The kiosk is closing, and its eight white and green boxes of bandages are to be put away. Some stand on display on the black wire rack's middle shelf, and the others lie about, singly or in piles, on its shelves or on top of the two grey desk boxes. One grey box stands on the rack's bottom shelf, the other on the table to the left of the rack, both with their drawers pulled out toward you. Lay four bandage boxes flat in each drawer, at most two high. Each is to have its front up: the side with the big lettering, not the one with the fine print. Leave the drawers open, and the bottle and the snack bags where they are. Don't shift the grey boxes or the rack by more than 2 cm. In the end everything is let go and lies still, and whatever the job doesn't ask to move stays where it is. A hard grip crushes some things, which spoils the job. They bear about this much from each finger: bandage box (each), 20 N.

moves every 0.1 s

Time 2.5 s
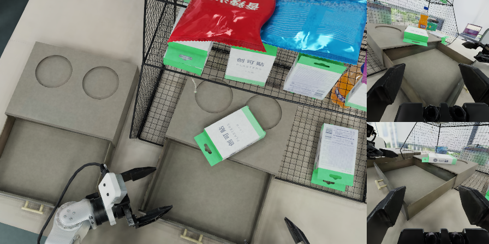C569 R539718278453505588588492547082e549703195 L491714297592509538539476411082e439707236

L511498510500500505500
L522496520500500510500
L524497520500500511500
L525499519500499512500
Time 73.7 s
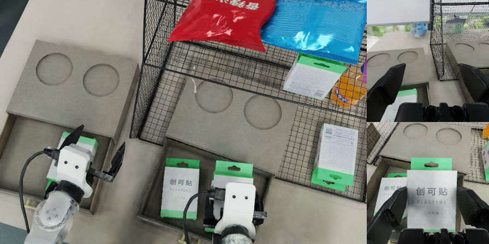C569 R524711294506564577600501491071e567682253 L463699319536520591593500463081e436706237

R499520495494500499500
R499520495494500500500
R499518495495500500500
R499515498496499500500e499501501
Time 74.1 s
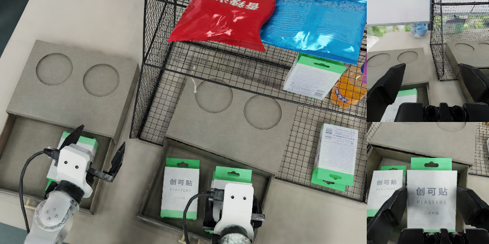C569 R524716293507568573600501491071e567684252 L463699319536520591593500463081e436706237

R498514500e499500502
R499514500
R499511500498500500500
R499509501
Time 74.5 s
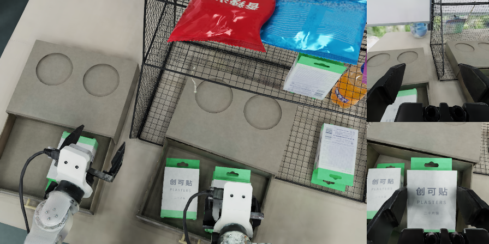C569 R524719294506569572600500491071e567683253 L463699319536520591593500463081e436706237

R499510501
R499511501
R499510501
R499508499
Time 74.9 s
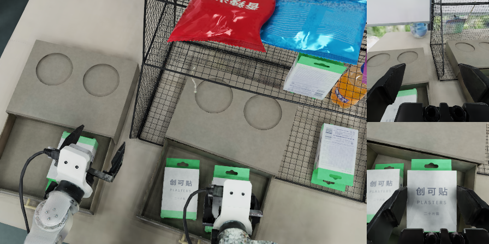C569 R524721295506569572600501491072e566684253 L463699319536520591593500463081e436706237

R499507498
R499506497
R499505497
R499505496
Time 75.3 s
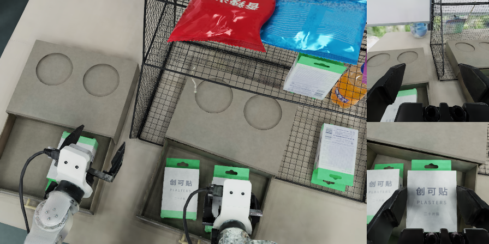C569 R524721296506569572600501491072e566684253 L463699319536520591593500463081e436706237

R499505496
R499504496
R499504497
R500503497
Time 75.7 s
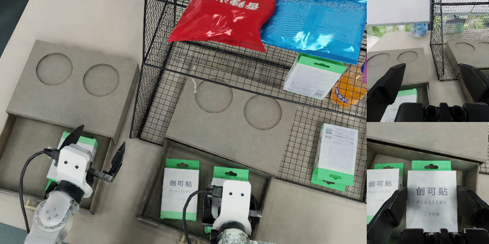C569 R524722295506569572600501491072e566685253 L463699319536520591593500463081e436706237

R500502498
hold
hold
hold
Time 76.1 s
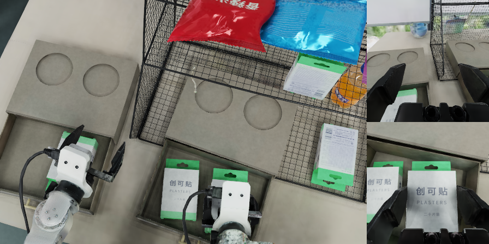C569 R523723295506570572600501491071e566685253 L463699319536520591593500463081e436706237

hold
R500500500500500500514
R500500500500500500511
R500498502501500500507
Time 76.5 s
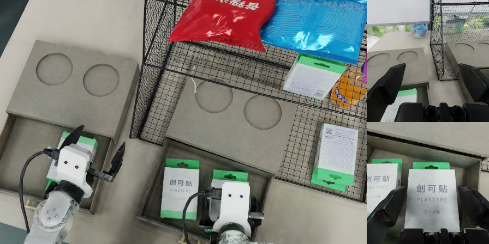C569 R524723294506570571600500492081e566685253 L463699319536520591593500463081e436706237

R500497502
R500497502
R500497502
R500497501
R500496500
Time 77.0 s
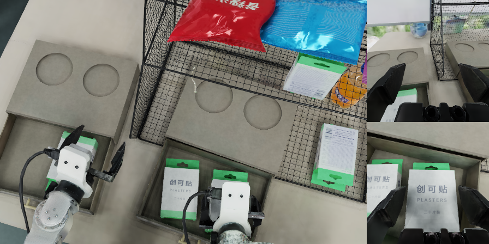C569 R524723294506570571600500492081e566684252 L463699319536520591593500463081e436706237

R500488494
R501480489502500501500
R508470499510500501500
R515464513517500500500
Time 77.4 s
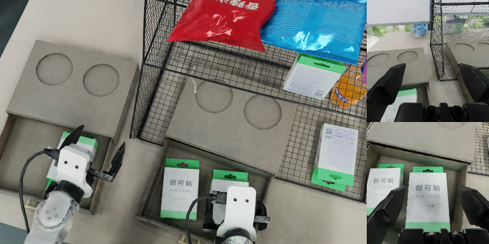C569 R526715293507565576600501491081e569682251 L463699319536520591593500463081e436706237

R519459525523501499500
R518457528523502498500
R519456529523503497500
R521456530523504496500
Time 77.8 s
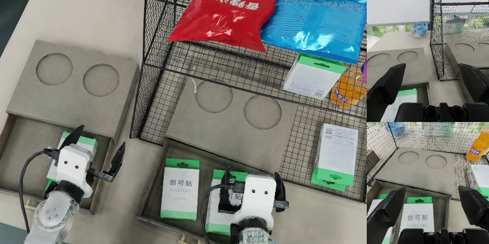C569 R533701303510542590599501488081e572676248 L463699319536520591593500463081e436706237

R523457531523505496500
R524456531524506496500
R525454531524506495500
R526453530524506495500
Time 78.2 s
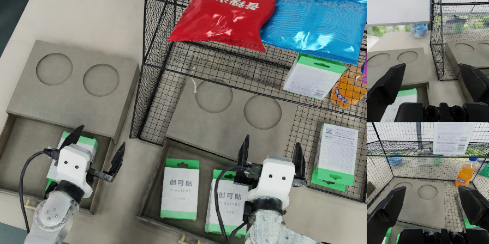C569 R541686314517516597598500483081e573673248 L463699319536520591593500463081e436706237

R526452530524506495500
R527451529524507495500
R528450528524507494500
R527450527523506494500
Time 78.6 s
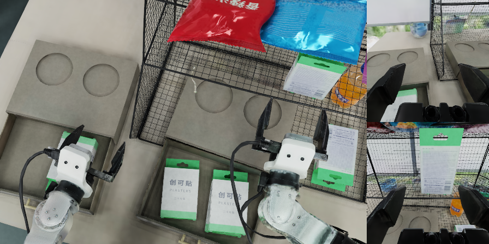C569 R549671324524488596597500476081e573672249 L463699319536520591593500463081e436706237

R519466518516505496500
R511482508508503498500
R505492502503501500500
R503494501
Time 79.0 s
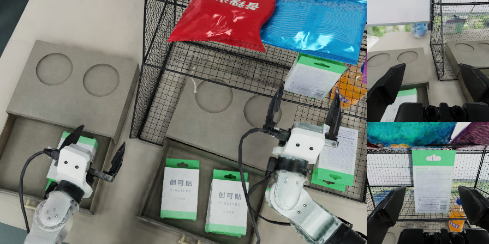C569 R552665327525479594597500474081e572672251 L463699319536520591593500463081e436706237

R503494501
R503495501
R502496501
R502498500
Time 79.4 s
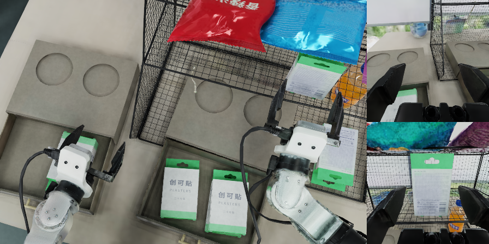C569 R552664328526478594596501473081e572672251 L463699319536520591593500463081e436706237

hold
hold
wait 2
R501499504499500500500
R502498508498500500500
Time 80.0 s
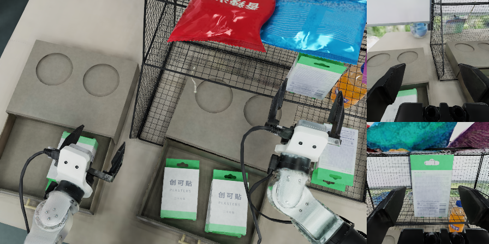C569 R552663328526478594597501474081e572671251 L463699319536520591593500463081e436706237

R504498511
R504500511
R503499510
R502499508
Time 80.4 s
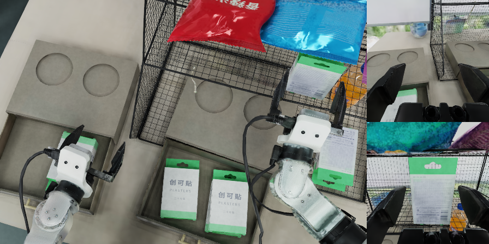C569 R553663331525479594597501474081e571671252 L463699319536520591593500463081e436706237

R502499507
R502499507
R502498508
R501499506
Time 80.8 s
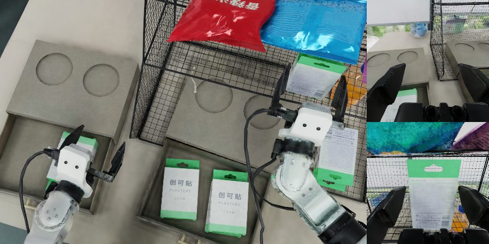C569 R554662334526479594597501474081e570670253 L463699319536520591593500463081e436706237

R501500503
hold
R500501501499500500495
R500501501499500500495
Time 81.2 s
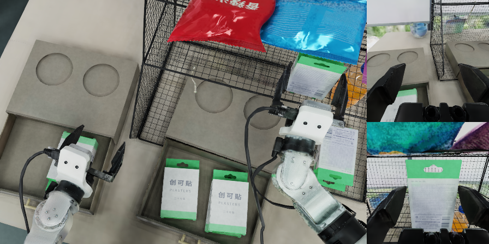C569 R554662334526480594597501474078e570670254 L463699319536520591593500463081e436706237

R500501501500500500490
R500500501500500500490
R500500500500500500490
R499500500500500500490
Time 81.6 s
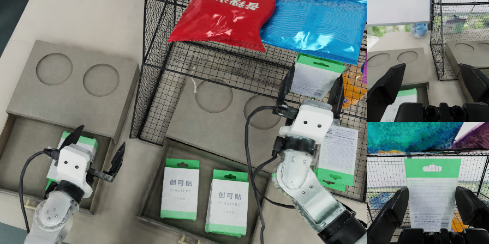C569 R554662334526480594597501474067e570670254 L463699319536520591593500463081e436706237

R499500500500500500490
R500500500500500500490
R500500500500500500495
R500500500500500500495
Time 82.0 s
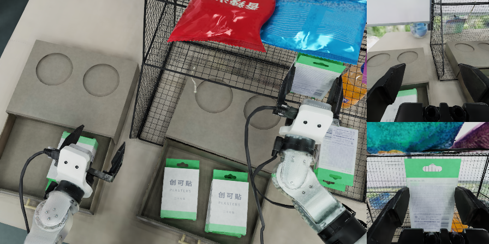C569 R554662335526480595597501474065e570670254 L463699319536520591593500463081e436706237

R500500500500500500495
R500500500500500500505
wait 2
R498498494 L504500499498504498500
R496496488 L508499498495508495500
R494497481 L511498496493512493500
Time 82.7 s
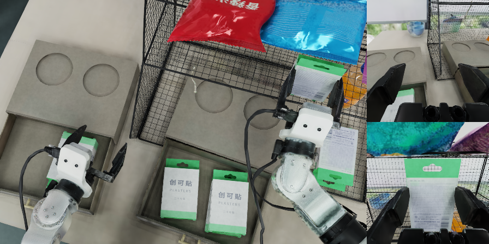C569 R554661332526479594596500473065e571670253 L464699318542522588591497458081e436705238

R493499478 L512497496493513492500
R490503477499498502500 L512498495493513492500
R488506477499496504500 L512497495493513491500
R484508477498492508500 L513496494492515490500
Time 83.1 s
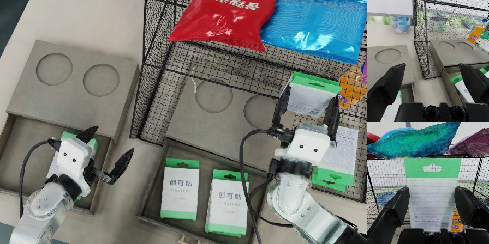C569 R551661325525480595597501475065e573669249 L468698317555524580583486446081e434703241

R481509476499489512500 L514495493491516490500
R478510478499486515500 L515495492490516489500
R477511480499485516500 L515494491489517489500
R478510483499484516500 L515494491489517488500
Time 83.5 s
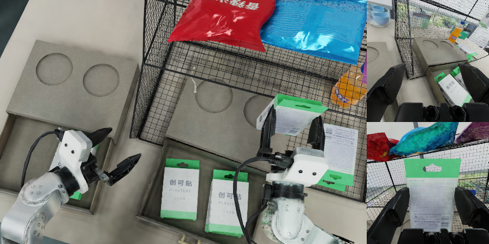C569 R543664317512484598598518491065e575671245 L474696314574524562567468433081e432700247

R478510485499484517500 L516494490489517488500
R479511486499484517500 L516494489489517488500
R479511487498484517500 L516493489489518489500
R479511488498483517500 L515493489488518489500
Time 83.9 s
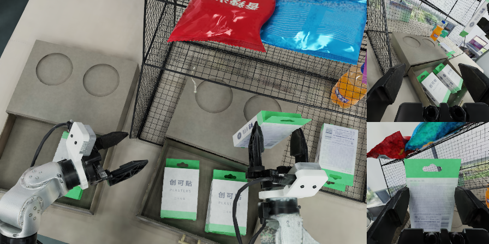C569 R536668312496486599593537509065e576675242 L480695311588520543547452426081e431698252

R478511488498484517500 L515493489488517489500
R479511488498484518500 L515492488488517488500
R478511488498484518500 L515492488488517488500
R480513488498485517500 L514492488488517489500
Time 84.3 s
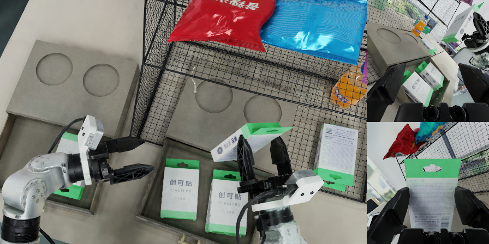C569 R529671309480485597580555525065e576679240 L485693307597512522524437426081e432696258

R479513488498485517500 L514491488488517489500
R481513488498486516500 L514491488488517489500
R482512489498487515500 L514490488488517489500
R482512489498488514500 L513491487488517490500
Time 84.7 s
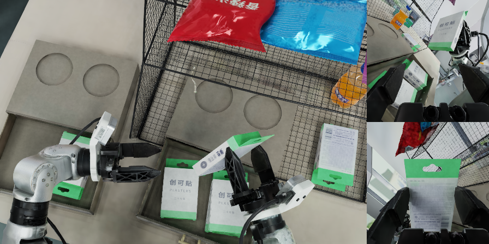C569 R522674305468481593564568536065e574684239 L491690303600501501501425433081e435694263

R482512488497488514500 L513490487488517489500
R484512489497489513500 L513491488488516490500
R486511490497490512500 L512492490490514491500
R488510491498491510500 L510493492492512493500
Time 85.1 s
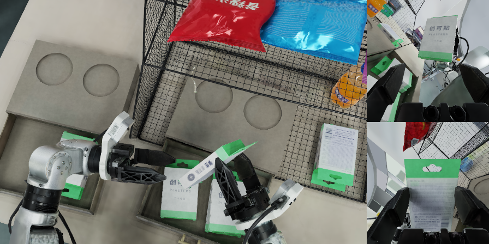C569 R516676302459476588548576543065e573688238 L495688299598489483482419445081e438694268

R493509494497495506500 L506495495495507495500
R494508495497496505500 L505495496497506496500
R493508494497495506500 L505494496497506496500
R492509493497495507500 L506493496496507495500
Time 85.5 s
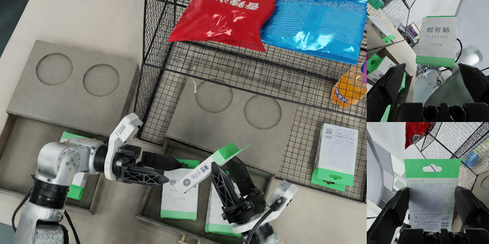C569 R514677301456474586541579545065e572690238 L497687297596485476475417451081e440694270

R492509493497495507500 L506493496496507495500
R492508493498495507500 L506493496496507495500
R494507495498496505500 L504494497498504496500
R496507496497498503500 L502495499499502498500
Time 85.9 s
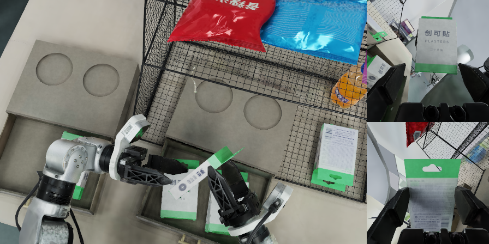C569 R512678300454472584535582546066e571692238 L498687296594480472469416456081e441694271

R498506497497499501500 L501494500e498495502
R498505497498499501500 L501494500
R498505496 L501494501
R498505496 L501494501
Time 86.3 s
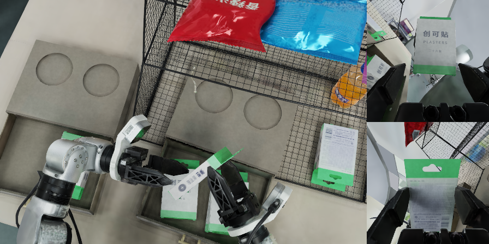C569 R512679300454473585535582545066e571692237 L499687295594480471469415457081e441693271

R498503497 L500495501
R499500498 L500496501
L500498501
hold
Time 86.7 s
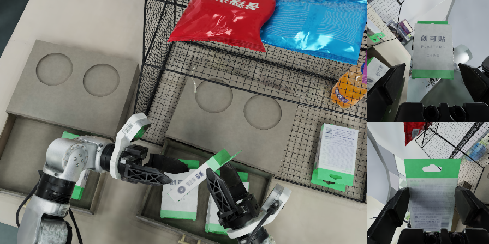C569 R512679299454473584534583545066e571692237 L499685296593479471467416457081e441693272

hold
hold
L506498499501501500500
L511497498502502501500
L513495497503503501500
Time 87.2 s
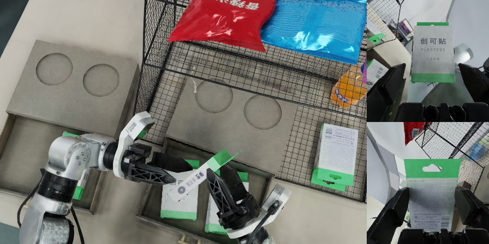C569 R512679299454473584534583545066e571692237 L500685296593480470468417455081e442692272

L511497496502504501500
L507498497
L507499498
L508500498
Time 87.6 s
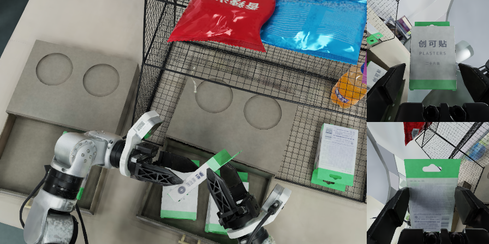C569 R512679299454473584534583545066e571692237 L504684295593482467467417455081e444692274

L509498498
L508496498
L506496498
L504497498
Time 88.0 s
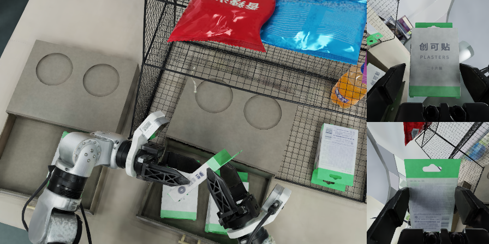C569 R512679299454473584534583545066e571692237 L506683295593482467468417455081e445693275

L502498498
L501498499500500499495e497497500
L501498499500501499495e497497500
L501499499500501499490
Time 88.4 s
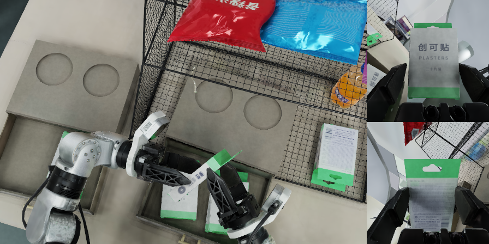C569 R512679299454473584534583545066e571692237 L506683295592481467467417455076e445692275

L501500499500500499490
L500501500500500500490
L500500500500500500490
L500500500500500500495
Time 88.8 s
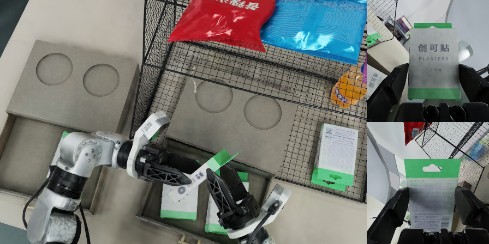C569 R512679299453473584534583545066e571692237 L506683294592481467467417455071e445692275

L500500500500500500495
L500500500500500500495
L500500500500500500505
hold
hold
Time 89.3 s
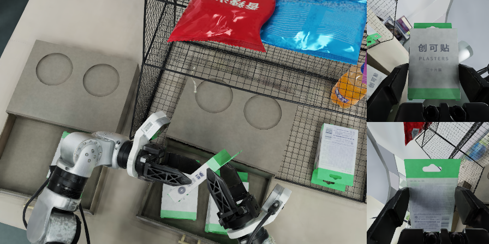C569 R512679299454473584534583545066e571692237 L506683295592481467467417455071e445692275

R500500500499500500517
R500500500499500500517
R499500499500499500510
hold
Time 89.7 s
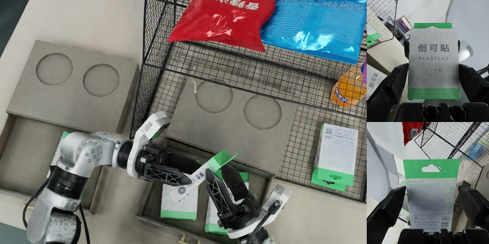C569 R512679299454474585533583544081e571692237 L506683294592481467467417455071e445692275

hold
hold
R500501499
R501501498
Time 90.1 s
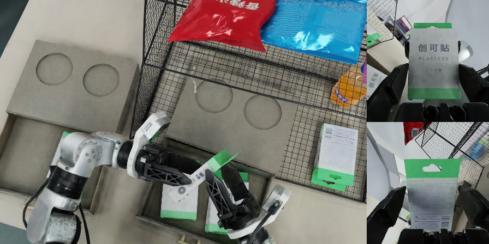C569 R512679299453473584534583545081e571692236 L506683294592481467467417455071e445692275

R504503491
R507504484
R515509481499502497500
R521513482499503493500
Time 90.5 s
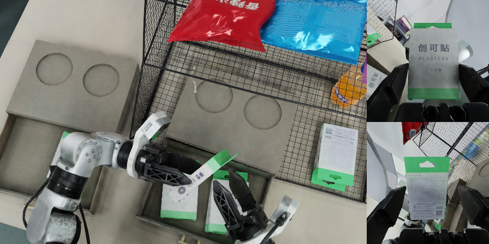C569 R515682295454476585535583543081e573690232 L506683294592481467467417455071e445692275

R526517491497505488500 L495501501501499502500
R527519500495506484500 L491502502501497504500
R528521507493507482500 L480506504503494509500
R530523510492507481500 L471509506503491512500
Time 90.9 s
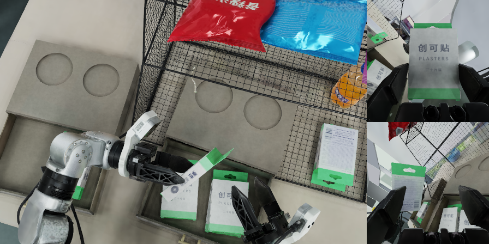C569 R527690294457491590556575534081e578680225 L501684296595489471475416452071e441690273

R531523512491507481500 L465510507504490515500
R532524513491507481500 L465510506504489516500
R532523514490507481500 L464509506505489516500
R534523514490508480500 L464510507505488517500e476475482
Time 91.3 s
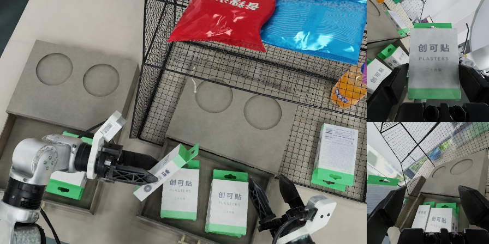C569 R538698298464510593575563522081e580673225 L488688298598510484500416446071e431683267

R535523514489508480500 L463509508505488518500e479473482
R536523514489508481500 L464508508505488517500
R536521513489508482500 L464509509504488517500
R537520512489508482500 L463509511505487518500
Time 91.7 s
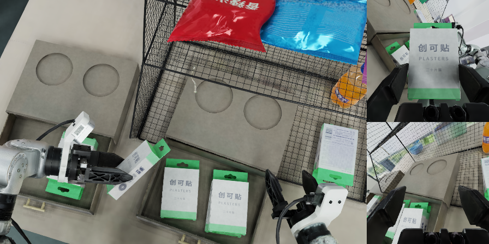C569 R549705303476528593588546509081e580670226 L475692300594533499527421444071e425674261

R536518511489507483500 L462509511505488518500
R536517511489507484500 L461509512506487519500
R534516509489508486500e500502503 L461509513506487519500
R533515508489508487500e500504504 L461508515506487520500
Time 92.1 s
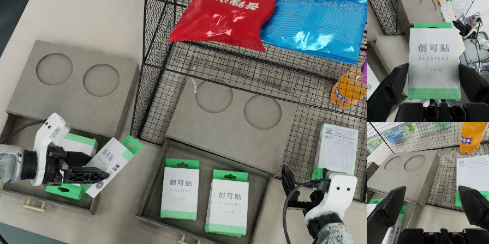C569 R559711306489544589596529498081e580669228 L462696302584553512551432447071e423668256

R530510509491507488500 L460509516506487520500
R530506510492506488500 L459511515506487521500
R529505509492507489500 L457512514505487521500
R528506508491507490500 L456511514506487521500
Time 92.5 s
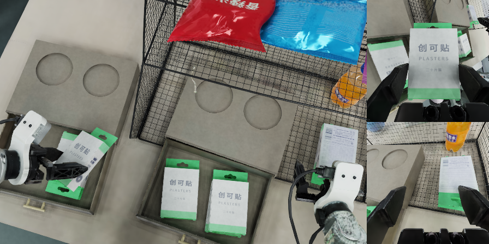C569 R567714308500554584598516490081e580669230 L449699306567570526572449452071e422666254

R527506506491507492500 L455512514506487521500
R527507504491507492500 L454513513506487521500
R526506504491507493500 L453515512505486521500
R524505504491507494500 L453516511505486521500
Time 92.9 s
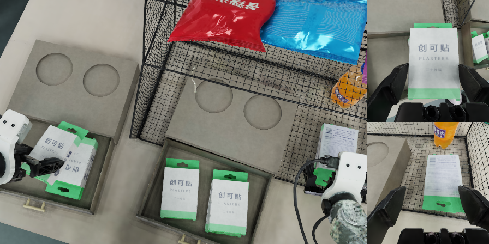C569 R574717310509563577599505484081e579670234 L435704309544581538587471461071e422667252

R518502503495506496500e499507505 L466511507504490515500
R514500501497505497500e499508502 L466512505504491515500
R513495504499504497500 L462515505505490517500
R512491505500504497500 L468513504504492514500
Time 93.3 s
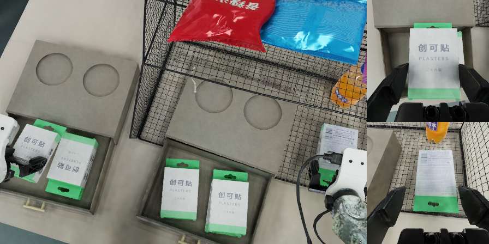C569 R576719310514567573598501480081e579671235 L426708311529585545594485468071e421669251

R509494504500503498500 L470516504503493513500
R506493504 L469522504503492513500
R505493504 L475528503502493510500
R505493504 L485527502502496506500
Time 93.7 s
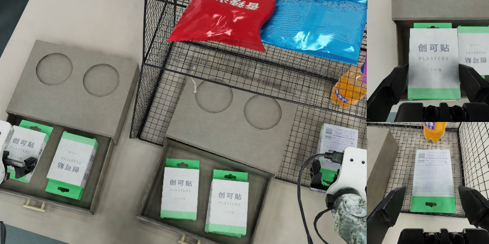C569 R578719310516568572598499479081e578672236 L419715313515585550597498475071e421674249

R505493504e500506499 L491523503504498503500
R504495503e500507498 L493521503505499502500
R503496502 L493517502506499502500
R502497501 L493515501505499502500
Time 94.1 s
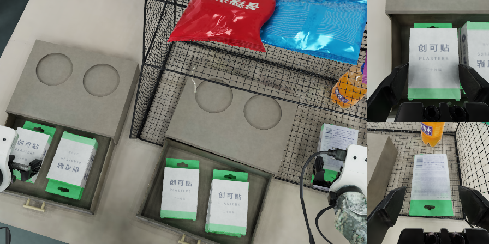C569 R579718311517567573597500478081e578673235 L419722314516582555597498475071e421679248

L493511499503499502500
L493509499
L492510498500499503500
R500502499 L492512497500499502500
